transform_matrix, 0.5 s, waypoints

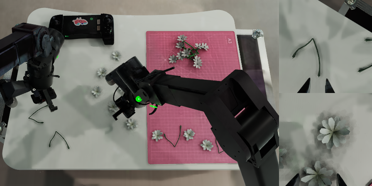R 356 3 13, 25 22 -94, 65 -76 0, 42. L 349 263 58, -16 30 -94, 88 47 -1, 17. Camera 0 -4 845, 42 -2 -91, -2 -100 1
right matrix: 0.713 0.654 0.252 0.356 0.616 -0.757 0.219 0.003 0.334 -0.001 -0.943 0.013; gripper: 0.042
left matrix: -0.441 0.882 -0.164 0.349 0.831 0.471 0.296 0.263 0.338 -0.006 -0.941 0.058; gripper: 0.017

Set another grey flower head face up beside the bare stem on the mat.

right matrix: 0.710 0.653 0.263 0.358 0.613 -0.758 0.223 0.004 0.345 0.003 -0.939 0.013; gripper: 0.030
left matrix: -0.440 0.883 -0.166 0.349 0.832 0.470 0.296 0.263 0.339 -0.008 -0.941 0.058; gripper: 0.018
